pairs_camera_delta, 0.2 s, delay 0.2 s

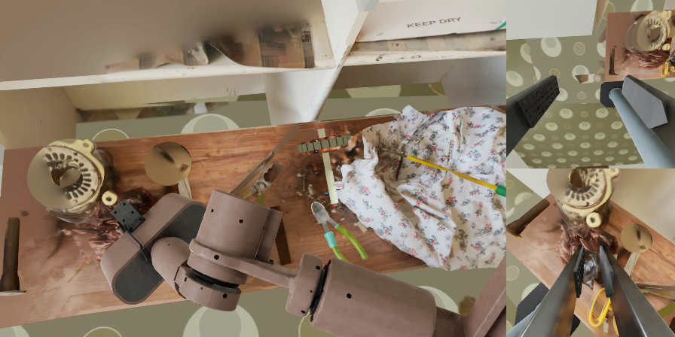R -196 87 683, -48 -9 87, 67 -68 30, 18. L -536 40 432, -5 32 94, 99 -7 7, 82. Camera 806, 8 -36 -93

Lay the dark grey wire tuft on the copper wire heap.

R: position x=-28 y=+4 z=+13 rotation rx=-0.2 ry=+0.0 rz=+0.0 grip=-7 | L: position x=+0 y=+2 z=+0
